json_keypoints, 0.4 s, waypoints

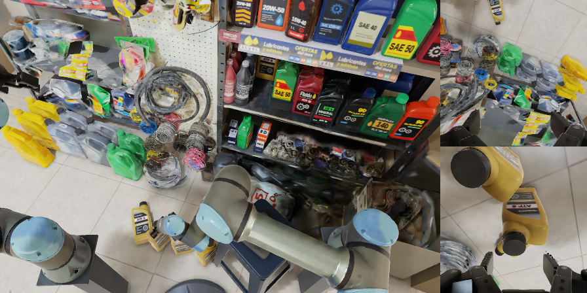R 234 242 289, 35 36 -87, -73 69 0, 65. L 372 532 1026, 49 -2 -87, -1 100 -3, 88. Camera -293 -24 1635, 59 -2 -81, -3 -100 0
{"right": {"points": [192.5, 198.0, 392.5, 264.7, 212.6, 288.7, 203.3, 270.6, 288.6]}, "left": {"points": [313.1, 534.7, 1130.5, 371.4, 586.2, 1024.5, 372.3, 478.7, 1027.3]}}

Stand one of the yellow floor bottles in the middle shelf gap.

{"right": {"points": [219.9, 218.7, 325.7, 291.8, 234.8, 222.0, 229.1, 291.5, 221.8]}, "left": {"points": [313.1, 534.7, 1130.5, 371.4, 586.3, 1024.5, 372.3, 478.7, 1027.2]}}
